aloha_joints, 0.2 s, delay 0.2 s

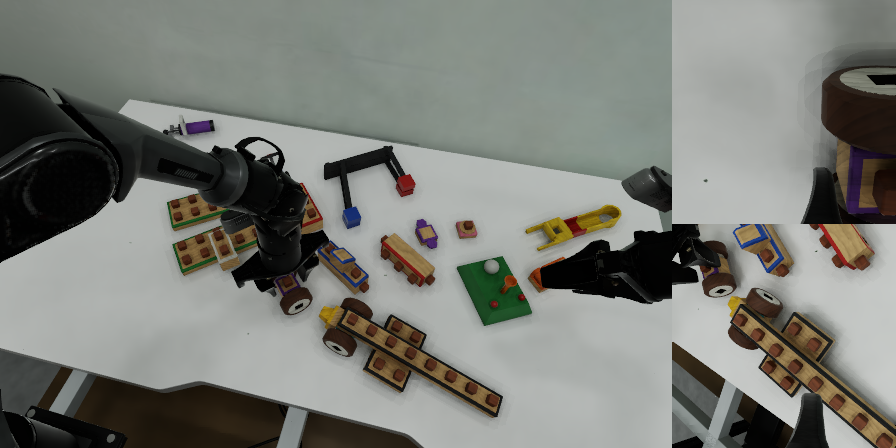R joints -14 95 -51 47 63 -60, 288 -234 224, 14 63 -77, 34 -76 -56, 61. L joints -29 123 -65 3 36 -75, 302 117 54, -1 0 -100, 66 -75 -1, 45. Camera 21 -22 643, 56 12 -82, 21 -98 0
[-0.505, 2.142, -1.127, 0.044, 0.636, -1.304, 0.45, -0.241, 1.650, -0.895, 0.818, 1.102, -1.048, 0.61]

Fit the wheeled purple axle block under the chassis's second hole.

[-0.504, 2.192, -1.123, 0.047, 0.574, -1.318, 0.46, -0.241, 1.650, -0.895, 0.818, 1.102, -1.048, 0.61]
